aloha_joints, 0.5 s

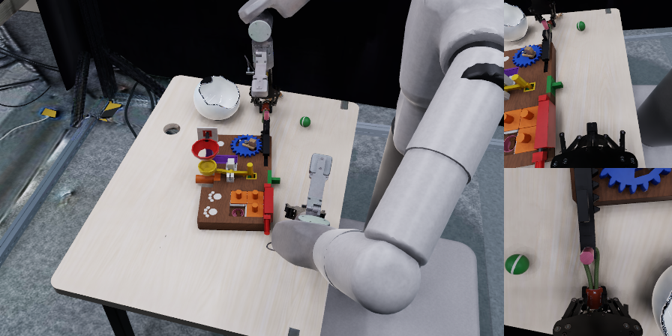R joints 67 37 -114 -58 20 5 50, 407 -290 21, -10 12 -99, 98 16 -8, 21. L joints -37 60 101 -98 -25 -11 -11, 228 88 51, 13 -78 -61, -99 -9 -10, 0. Camera 167 853 984, 17 -67 -72, -97 -24 0
[-0.645, 1.055, 1.754, -1.716, -0.432, -0.197, -0.200, 0.00, 1.164, 0.644, -1.988, -1.015, 0.345, 0.082, 0.873, 0.31]

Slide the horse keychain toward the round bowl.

[-0.645, 1.055, 1.754, -1.716, -0.432, -0.197, -0.200, 0.00, 1.161, 0.652, -1.991, -0.968, 0.343, 0.035, 0.882, 0.00]
